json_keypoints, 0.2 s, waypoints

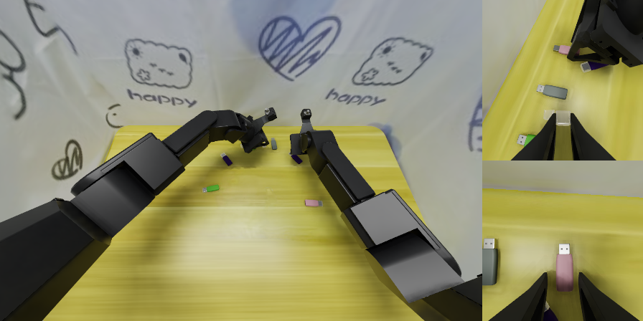R 618 -171 18, 51 5 -86, 9 -100 0, 32. L 601 -47 63, 22 -66 -72, -95 -31 0, 15. Base. Camera 218 24 593, 50 1 -87, 2 -100 0
{"right": {"points": [557.0, -176.4, 120.8, 615.8, -144.6, 17.7, 620.3, -196.9, 17.5]}, "left": {"points": [574.6, 32.3, 148.8, 584.0, -52.3, 62.5, 617.2, -41.4, 62.5]}, "base": [0.0, 0.0, 0.000]}

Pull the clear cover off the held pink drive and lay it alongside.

{"right": {"points": [553.0, -170.5, 154.7, 613.9, -136.7, 53.5, 618.8, -189.1, 52.6]}, "left": {"points": [580.1, 29.5, 144.2, 597.6, -51.5, 56.9, 616.5, -44.9, 56.8]}, "base": [0.0, 0.0, 0.001]}
